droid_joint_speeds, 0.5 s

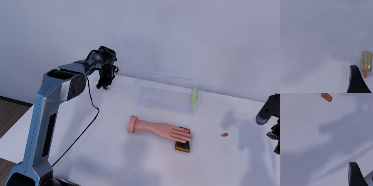R joints -6 83 -60 1 51 -68, 330 -336 178, 33 -3 -94, 82 -48 31, 18. L joints -2 139 -117 14 68 -89, 505 344 32, 8 21 -97, 99 -13 5, 32. Camera 2 5 603, 65 19 -74, 28 -96 0

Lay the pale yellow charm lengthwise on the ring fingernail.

[0.00, 0.00, 0.00, 0.00, 0.00, 0.00, 0.81, 0.00, 0.00, 0.11, 0.01, -0.13, 0.05, 0.70]
